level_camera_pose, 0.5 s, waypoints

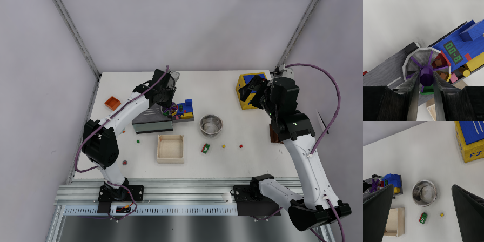R 258 607 484, -8 37 93, 92 38 -7, 85. L -75 782 569, 29 76 58, 90 0 -45, 18. Camera 966, -2 86 51, 100 2 0
R565652371492537593592538493085 L481695392529576558590500455018

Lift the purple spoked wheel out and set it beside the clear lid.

R552658375459541581591525533085 L463680383521570568596498472000
